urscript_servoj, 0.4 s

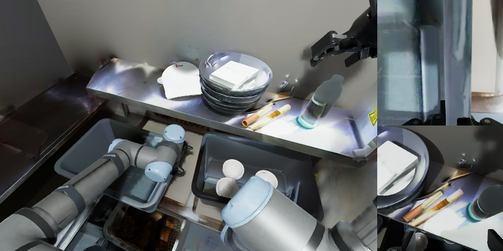R joints 45 -101 42 -52 -69 -43, 374 -356 733, 50 0 -87, 2 -100 1, 87. L joints -108 -83 -121 -66 98 4, 361 92 171, 5 14 -99, -36 -92 -14, 10. Camera -91 1 974, 69 0 -72, 2 -100 2
servoj([0.7777, -1.7701, 0.7269, -0.9068, -1.2029, -0.7461]) # right
rq_move(2) # right
servoj([-1.8765, -1.4470, -2.1088, -1.1515, 1.7131, 0.0652]) # left
rq_move(226) # left

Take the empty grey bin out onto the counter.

servoj([-1.9000, -1.4557, -2.1027, -1.1462, 1.7208, 0.0412]) # left
rq_move(255) # left
